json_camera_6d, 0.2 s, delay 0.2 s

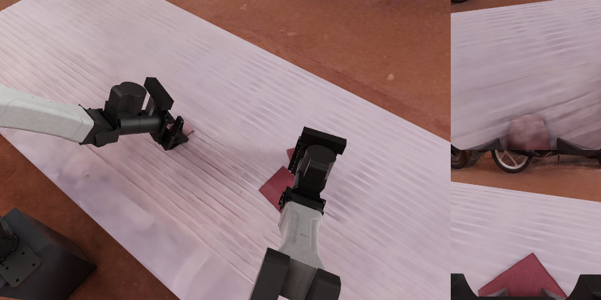R 222 24 785, 34 -53 78, 93 31 -19, 43. L -133 -53 834, 71 -13 70, 56 70 -44, 74. Camera 698, 0 -52 -86
{"right": {"position": [0.222, 0.024, 0.785], "rotation": [0.141, -0.787, -0.601, 0.931, 0.311, -0.190], "gripper": 0.043}, "left": {"position": [-0.133, -0.053, 0.834], "rotation": [0.433, -0.704, -0.564, 0.562, 0.699, -0.442], "gripper": 0.074}}

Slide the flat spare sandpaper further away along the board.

{"right": {"position": [0.262, 0.007, 0.829], "rotation": [0.145, -0.781, -0.608, 0.924, 0.327, -0.199], "gripper": 0.043}, "left": {"position": [-0.132, -0.057, 0.834], "rotation": [0.426, -0.699, -0.574, 0.562, 0.702, -0.438], "gripper": 0.074}}
